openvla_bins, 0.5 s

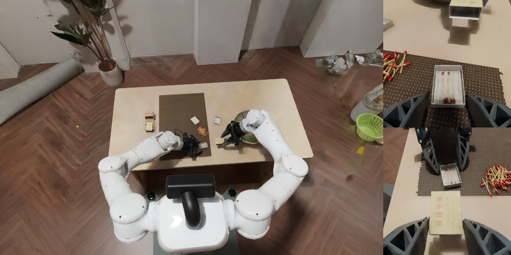R 174 76 1325, -60 44 67, -6 -86 51, 37. L 43 110 1369, 72 15 68, 27 84 -47, 43. Camera 1262, -1 -49 -87

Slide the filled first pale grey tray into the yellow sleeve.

128 128 128 128 128 128 104 128 128 128 128 128 128 96
